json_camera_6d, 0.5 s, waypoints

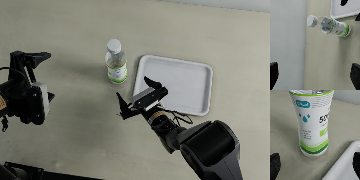R -6 -5 939, -51 -64 58, 85 -49 21, 100. L -204 -30 667, 46 -41 79, -6 87 49, 100. Camera 953, 0 -35 -93
{"right": {"position": [-0.006, -0.005, 0.939], "rotation": [-0.152, -0.596, -0.789, 0.848, -0.488, 0.205], "gripper": 0.100}, "left": {"position": [-0.204, -0.030, 0.667], "rotation": [0.885, 0.275, -0.376, -0.063, 0.870, 0.488], "gripper": 0.100}}

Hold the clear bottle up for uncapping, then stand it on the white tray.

{"right": {"position": [-0.013, -0.017, 0.921], "rotation": [-0.140, -0.535, -0.833, 0.835, -0.517, 0.192], "gripper": 0.100}, "left": {"position": [-0.201, -0.029, 0.667], "rotation": [0.881, 0.279, -0.382, -0.070, 0.876, 0.477], "gripper": 0.100}}
